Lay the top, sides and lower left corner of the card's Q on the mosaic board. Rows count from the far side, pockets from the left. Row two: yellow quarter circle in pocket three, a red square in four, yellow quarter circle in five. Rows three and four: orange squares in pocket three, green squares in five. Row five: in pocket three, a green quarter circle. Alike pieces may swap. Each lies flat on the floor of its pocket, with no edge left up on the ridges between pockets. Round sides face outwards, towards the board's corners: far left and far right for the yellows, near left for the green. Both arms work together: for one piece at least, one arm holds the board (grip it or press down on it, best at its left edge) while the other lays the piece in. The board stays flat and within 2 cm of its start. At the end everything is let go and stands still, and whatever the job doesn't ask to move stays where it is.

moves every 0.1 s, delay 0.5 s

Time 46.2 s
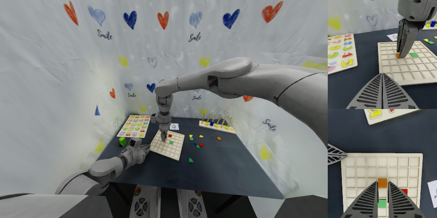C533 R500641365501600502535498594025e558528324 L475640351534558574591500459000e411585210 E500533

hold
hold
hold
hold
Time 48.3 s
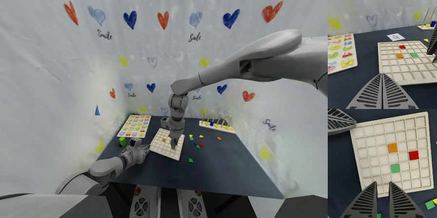C533 R522638342502600500553499585030e584512320 L475640351534558574591500459000e411585210 E500533

R506502496501503501500
hold
R500499503
R500499502
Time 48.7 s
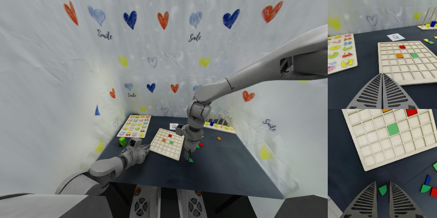C533 R538641329502600499565499576030e601510313 L475640351534558574591500459000e411585210 E500533

hold
hold
hold
hold
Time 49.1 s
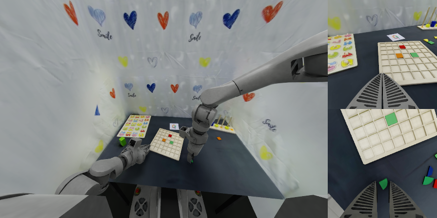C533 R540641328501600500567499574030e605510310 L475640351534558574591500459000e411585210 E500533

R500506501
R499511501
R499511498
R500508497
R500504497
R500503497
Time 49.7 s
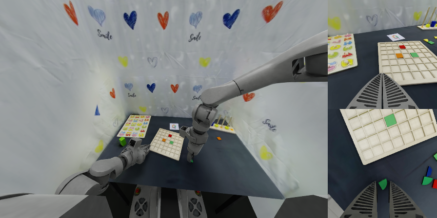C533 R540641329501600501567499574030e605510310 L475640351534558574591500459000e411585210 E500533

R500502498499501500487
R500502498499500500487
R500502497499500500495
R500502497
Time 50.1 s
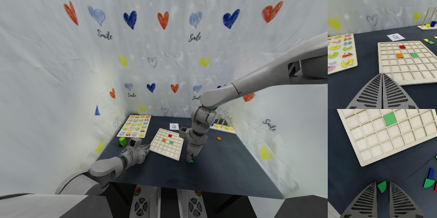C533 R540644329501600501567499574030e605512311 L475640351534558574591500459000e411585210 E500533

R500502497
R500501498
R500492498
R500483498
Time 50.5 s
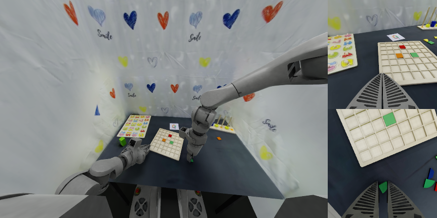C533 R540644329501600501568499574021e605511311 L475640351534558574591500459000e411585210 E500533

R499480501500498500500
R498481504501496500500
R495488504500492500500
R493493506500488500500
R492497507500483500500
R491500506500480500500
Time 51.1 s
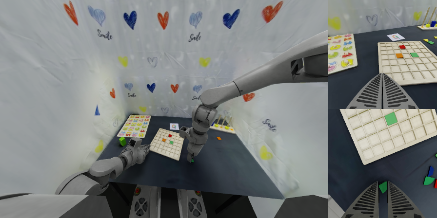C533 R540640328501600500567499574021e605510311 L475640351534558574591500459000e411585210 E500533

R489501506500476499500e483500510
R487501506499473499500e481499511
R485500508499469499500
R485500509499467499500
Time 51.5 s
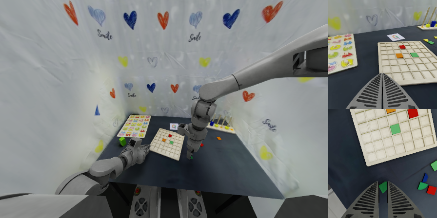C533 R537636330500600501553499585021e602507312 L475640351534558574591500459000e411585210 E500533

R483500508499464499500
R479500509499462500500
R479499511499460500500
R477497514500459500500
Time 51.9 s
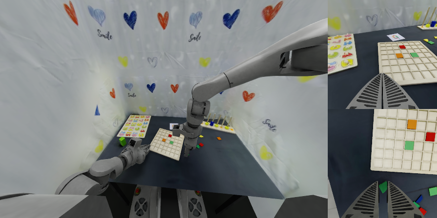C533 R531636334500600502516498599021e596507315 L475640351534558574591500459000e411585210 E500533

R476497515500458501500
R476498515500458501500
R477498515500458500500
R478498515500458500500
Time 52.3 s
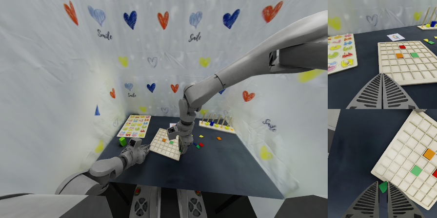C533 R524637337500600501462500592021e589505318 L475640351534558574591500459000e411585210 E500533

R479500513500460500500
R481502510499461499500
R481502509499463499500
R480501509499465500500
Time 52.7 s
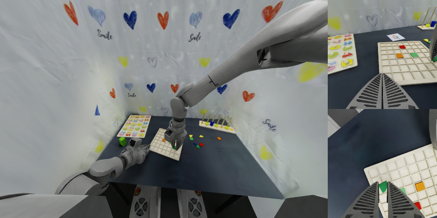C533 R515636343499600501415499553021e582502319 L475640351534558574591500459000e411585210 E500533

R481501508499468501500
R482501507499471500500
R484502505499475500500
R485503504499477500500
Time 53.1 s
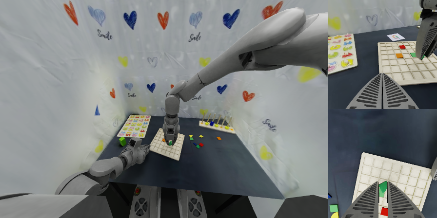C533 R509636349500600501400500498021e574505321 L475640351534558574591500459000e411585210 E500533

R488507503499482500500
R489510501499486500500
R492510500499490501500
R494508499499494501500
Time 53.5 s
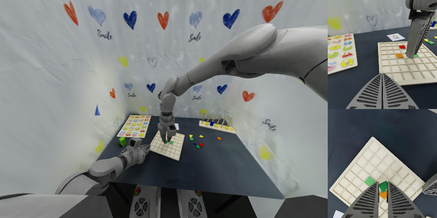C533 R503636354499600501410500457021e565511323 L475640351534558574591500459000e411585210 E500533

R496504499
R496501498
R497500499
R497500499
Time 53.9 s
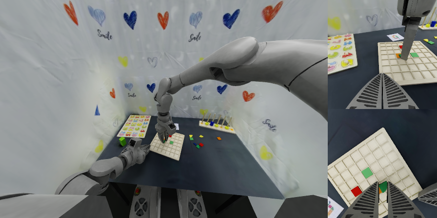C533 R501639356499600501421500438021e559516324 L475640351534558574591500459000e411585210 E500533

R497500499
R497500499
R497500500
hold
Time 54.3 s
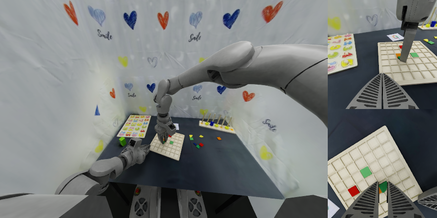C533 R500640355499600500423500437021e558517324 L475640351534558574591500459000e411585210 E500533

hold
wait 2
R501502499500499500500
R502504499500498500500
R501503499
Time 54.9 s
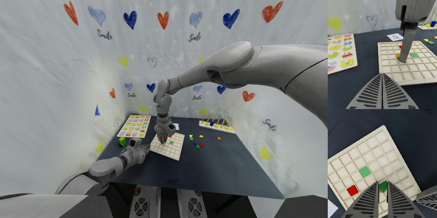C533 R500640355499600500423499437021e558518324 L475640351534558574591500459000e411585210 E500533

R501502500
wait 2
R500501500500500500505
R500501500500500500505
hold
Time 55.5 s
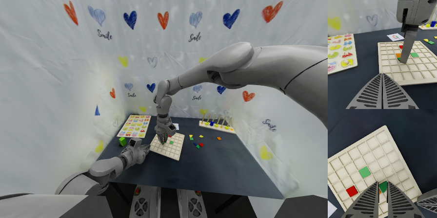C533 R500641355499600500424499435021e558518324 L475640351534558574591500459000e411585210 E500533

hold
hold
hold
R502500502
R504500503
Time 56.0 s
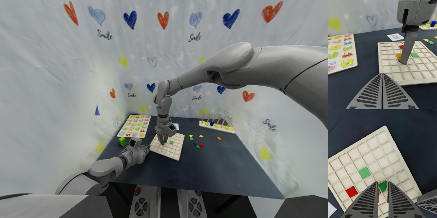C533 R500641355499600500424499435025e558518324 L475640351534558574591500459000e411585210 E500533

R506500503
R507501502
R505495500
R504489499
R510486502499503499507
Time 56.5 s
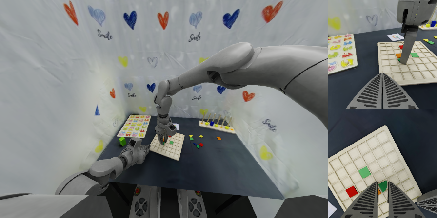C533 R500641355499600500424499435025e559518324 L475640351534558574591500459000e411585210 E500533

R516487504500506499507
R533491508500512499500
R543494512501518500500
R555496516501523500500
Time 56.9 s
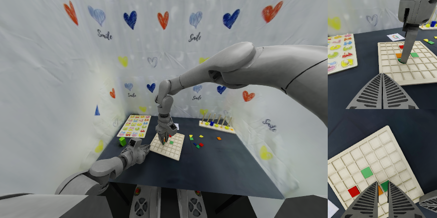C533 R501640356499600500424499435025e561517324 L475640351534558574591500459000e411585210 E500533

R561496517501525500500
R564497518501526500500
R563498517501526500500e546496487
R557503515501524500500e539503487
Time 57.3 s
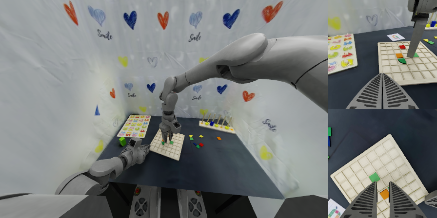C533 R513638357499600499415499448031e569512323 L475640351534558574591500459000e411585210 E500533

R551508512500521501500
R536508508500515501500
R523507506500510500500
R511505501499505500500
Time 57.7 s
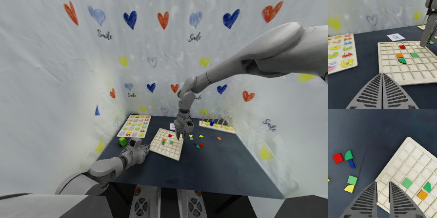C533 R537638363500600500402500481031e585509320 L475640351534558574591500459000e411585210 E500533

R505502500
R501501498
R500501497
R501501497
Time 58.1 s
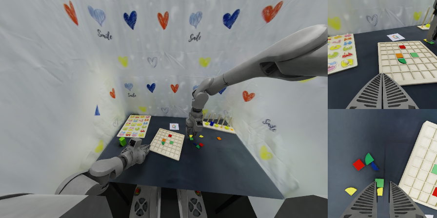C533 R552641366499600501400499502031e595510316 L475640351534558574591500459000e411585210 E500533

R501501498
R501500498
hold
hold
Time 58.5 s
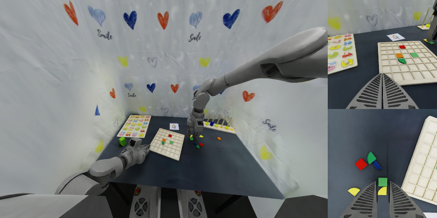C533 R553641367499600501400499504031e596511316 L475640351534558574591500459000e411585210 E500533

hold
hold
R500505500
R500510500
R500510500
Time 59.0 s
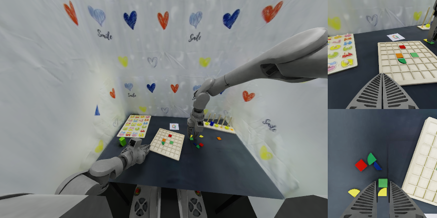C533 R553641366499600500400499504031e596511316 L475640351534558574591500459000e411585210 E500533

R500507502
R500504503
R500502503
R500501503501500500486
R500501503501500500486
R500501502501500500495
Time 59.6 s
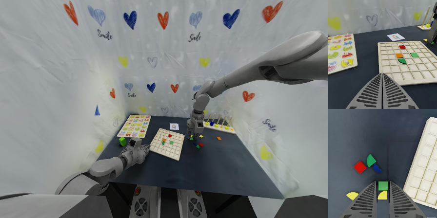C533 R553644365499600499400499505031e596512316 L475640351534558574591500459000e411585210 E500533

hold
hold
hold
R500491501500500500506
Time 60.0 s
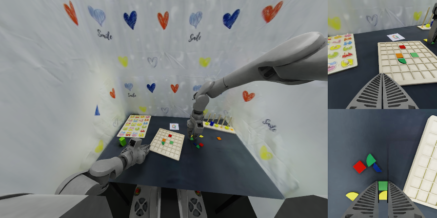C533 R553644366499600500400499505022e596512316 L475640351534558574591500459000e411585210 E500533

R500482501
R498479501500503500500
R496482501500507500500
R491488502501514500500
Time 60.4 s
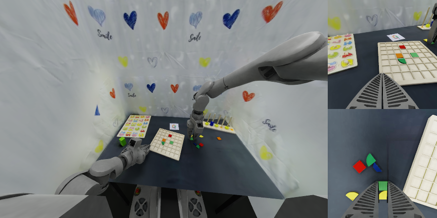C533 R553644366499600500400499504022e596512316 L475640351534558574591500459000e411585210 E500533

R487493502501520500500
R483496501501527500500
R479498500500532499500
R474497500500537499500
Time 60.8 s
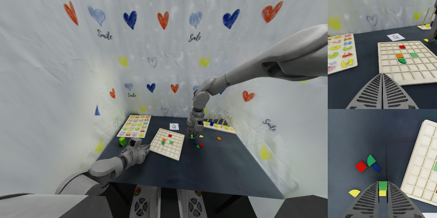C533 R552638365499600500400499508022e596509315 L475640351534558574591500459000e411585210 E500533

R472498500501540499500
R472500498500543499500
R471501497500544499500
R473502497500542499500
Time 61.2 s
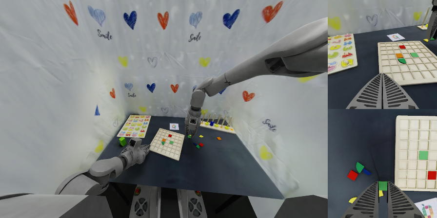C533 R544637365499600500411499545022e595507316 L475640351534558574591500459000e411585210 E500533

R475503495499541499500
R477504496499538499500
R479506496499535498500
R483510495499529499500
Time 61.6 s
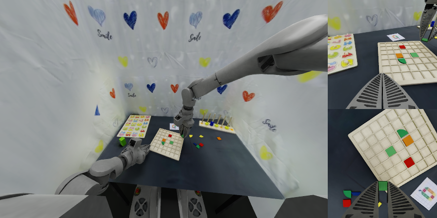C533 R530636366499600501454498589022e588508319 L475640351534558574591500459000e411585210 E500533

R487514494499524499500
R492513495499516499500
R494510495499509499500e488503502
R496505496499504500500e492495501
